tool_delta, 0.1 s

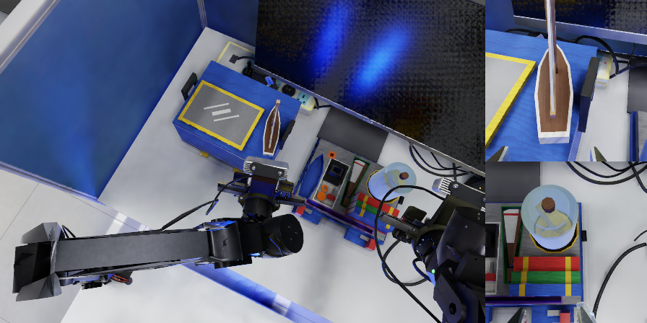R 316 582 60, 25 82 52, 90 1 -44, 26. L 47 639 177, 18 37 91, 98 0 -20, 45. Camera 828, 0 96 28, 100 0 0

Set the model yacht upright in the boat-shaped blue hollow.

R500500500500500500501 L499501534500499501499
